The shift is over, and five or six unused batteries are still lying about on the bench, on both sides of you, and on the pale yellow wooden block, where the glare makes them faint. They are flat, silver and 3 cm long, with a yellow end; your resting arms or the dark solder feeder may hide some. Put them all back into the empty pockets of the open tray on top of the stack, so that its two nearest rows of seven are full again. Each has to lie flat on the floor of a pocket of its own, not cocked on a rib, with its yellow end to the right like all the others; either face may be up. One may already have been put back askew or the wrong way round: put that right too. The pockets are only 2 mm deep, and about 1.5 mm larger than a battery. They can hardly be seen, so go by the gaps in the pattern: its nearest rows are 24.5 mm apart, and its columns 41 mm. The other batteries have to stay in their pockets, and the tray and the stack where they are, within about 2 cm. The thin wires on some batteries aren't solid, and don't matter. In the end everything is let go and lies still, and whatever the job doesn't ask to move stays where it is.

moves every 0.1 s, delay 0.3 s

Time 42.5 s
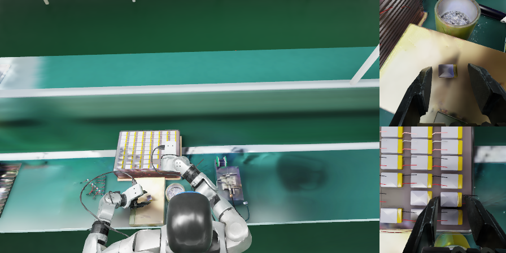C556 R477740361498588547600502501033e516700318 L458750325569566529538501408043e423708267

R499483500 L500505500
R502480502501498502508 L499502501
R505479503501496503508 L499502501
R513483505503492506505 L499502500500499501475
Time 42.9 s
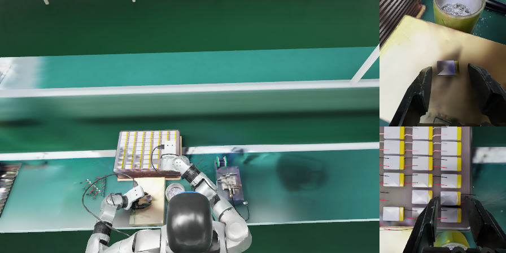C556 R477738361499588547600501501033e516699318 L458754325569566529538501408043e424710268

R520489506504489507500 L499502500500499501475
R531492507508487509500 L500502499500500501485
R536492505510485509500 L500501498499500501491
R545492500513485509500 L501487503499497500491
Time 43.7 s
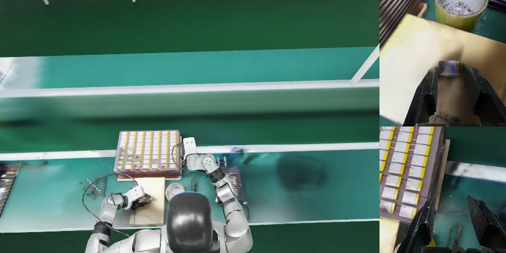C556 R498734364480580556597510520040e538711317 L457753326567567531541501409028e424709268

R566479473517494501500 L508466547504468495490
R556479471514495500500 L506476540503470496490e507518526
R549479474513496498500e544490455 L505482534501471496490e511523529
R538483482510499497500e536486463 L503490528500473498490
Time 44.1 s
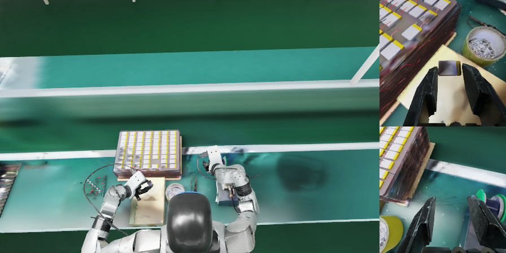C556 R521733357470569566594510532040e558718306 L460738341557563553566503425028e423707272

R529485487508500497500 L501492525499474499490
R512488495505500501500 L501497522498476500490
R510493500503502500500 L501499519496477501490
R507496502e509490494 L498503517495478502490
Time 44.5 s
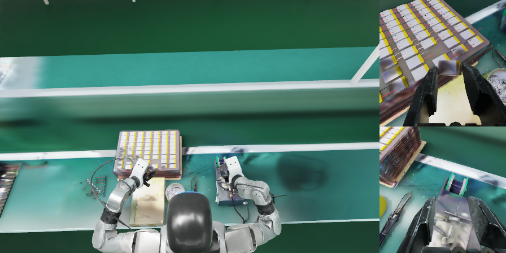C556 R537729347469562572592503538040e573716291 L462732355538559572588501452028e427714282

R507498502e510488493 L499505514494479502490e522507528
R505500501 L499507512494481502490e514501519
R502500501 L503507511495483501490
R504500501 L506511510496487500490
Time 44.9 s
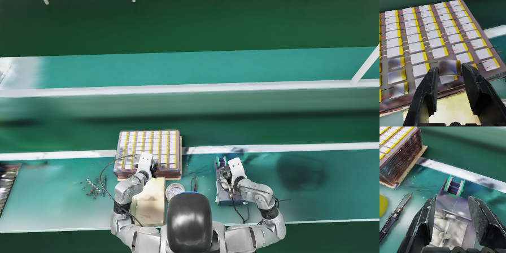C556 R539727346469560574592501538040e575715288 L462732363516562577598501479028e436721294

R504500500 L505513508498490500490
R503500500 L502507506499495500490e500500501
L500501505501497500490e496497500
L501497503
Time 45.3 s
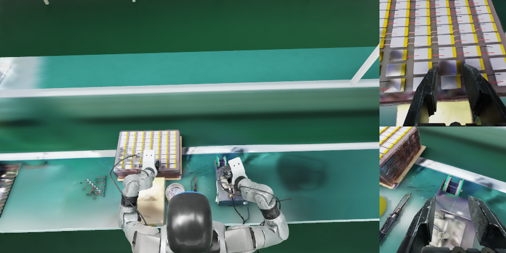C556 R540727346469560574593502538040e576713287 L461737366500567574600502498028e441723298

L507496503
L505496502
L504496502
L503496502
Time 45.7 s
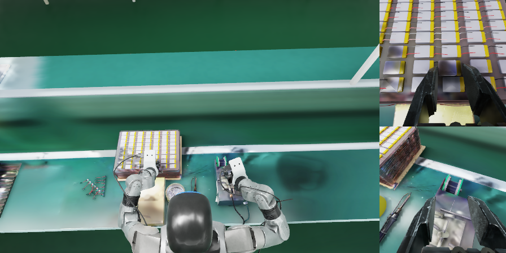C556 R540727346469560574593502537040e577713287 L460739367496568573600504502028e441723298

L502496502
L501497501
hold
hold
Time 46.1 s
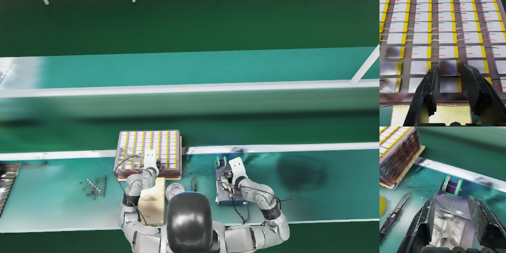C556 R540727346469560574593502537040e577713287 L461738368497568574600503502028e441723299

hold
L500502501
L500505502
L499507502
L498509501
L498508500
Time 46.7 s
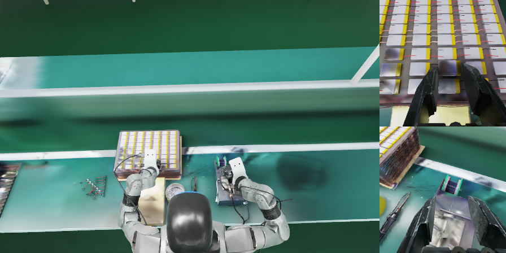C556 R540727346469560574593502537040e577713287 L462738368498567574600502501028e441722299

L498507500
L499505499
L499503499
L499502499
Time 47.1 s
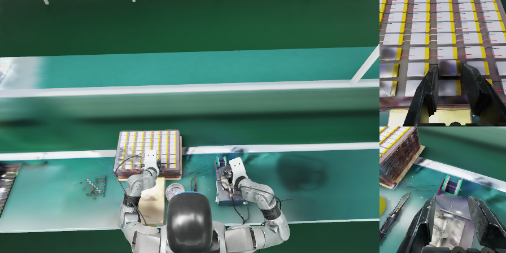C556 R540727346469560574593502537040e577713287 L462739368498567574600502501028e441723298

L499502500
L499502500
hold
hold
hold
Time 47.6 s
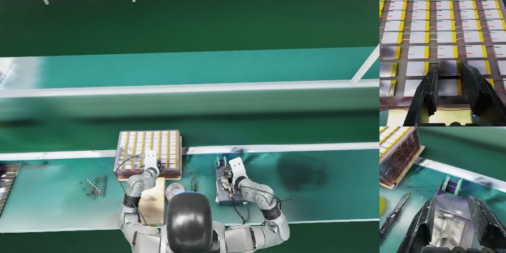C556 R540727346469560574593502537040e577713287 L461740368498567574600502501028e441723298

hold
L500501500500499500514
L500501500500499500505
hold
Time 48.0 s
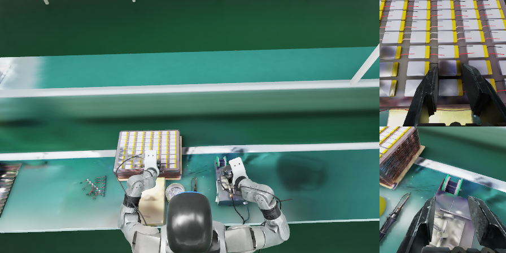C556 R540727346469560574593502537040e577713287 L461740368497567574600503501028e441723298

hold
hold
hold
hold
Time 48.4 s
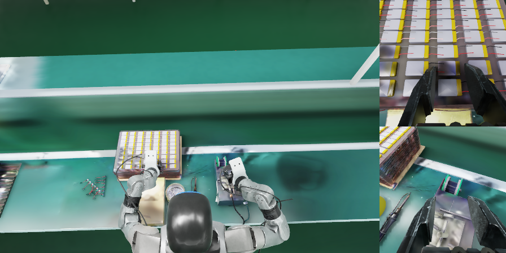C556 R540727346469560574593502537040e577713287 L461741368497567574600502502033e441723298

hold
L500500500
L500496500
L500492500
L501487499
L501484500
L499481493502501500507
L495480486504501500507
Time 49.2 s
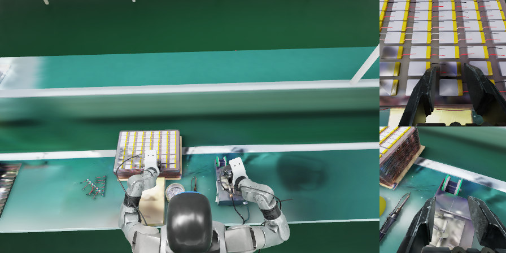C556 R540727346469560574593502537040e577713287 L461739368496567574600503503033e441723298

L492477473508502500505e481499476
L489477466511502499500e477500464
L490478465512502499500
L493478470513502498500
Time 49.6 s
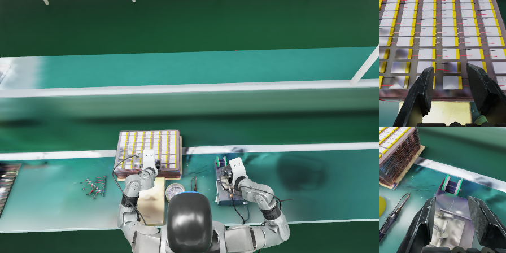C556 R540727346469560574593502537040e577713287 L459734365495565575600504503039e439722297

L495482479510501499500
L496487486507501499500
L499492494504501499500
L499497497e496497493
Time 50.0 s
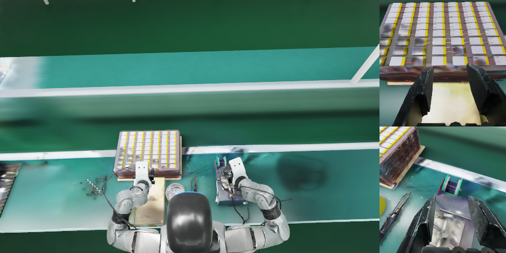C556 R540727346469560574593502537040e577713287 L455729354496557582600503503040e434723285

Le496496496
hold
hold
hold
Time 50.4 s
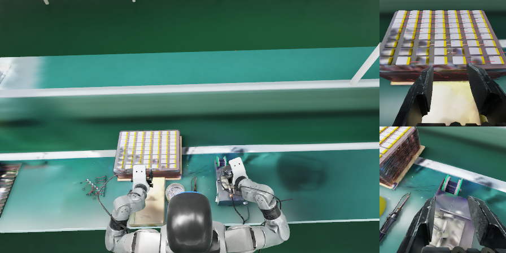C556 R540727346469560574593502537040e577713287 L454726351497553585600502502040e433723281

hold
hold
hold
hold
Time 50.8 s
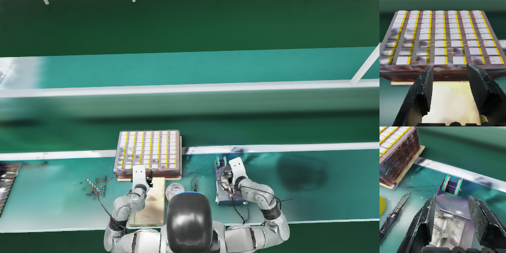C556 R540727346469560574593502537040e577713287 L454726351497552585600502502040e432723280

hold
hold
hold
hold
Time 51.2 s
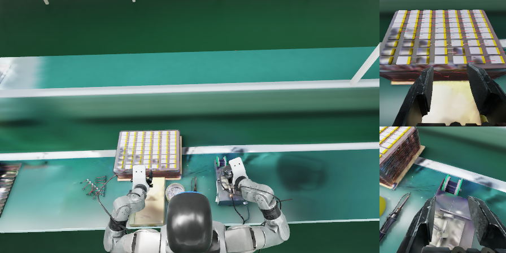C556 R540727346469560574593502537040e577713287 L454726351497553585600502502040e432723280

hold
hold
hold
hold
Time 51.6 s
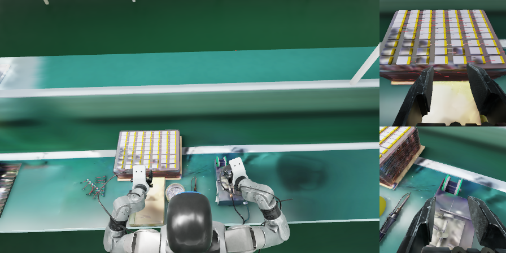C556 R540727346469560574593502537040e577713287 L454726351497553585600502502040e432723280

hold
hold
hold
hold
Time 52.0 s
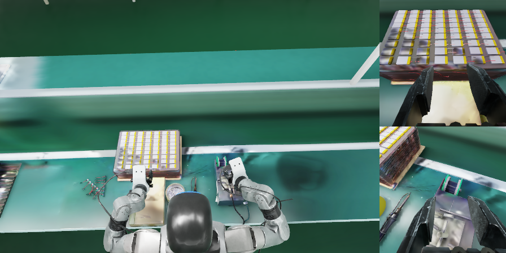C556 R540727346469560574593502537040e577713287 L454726351497553585600502502040e432723280

done
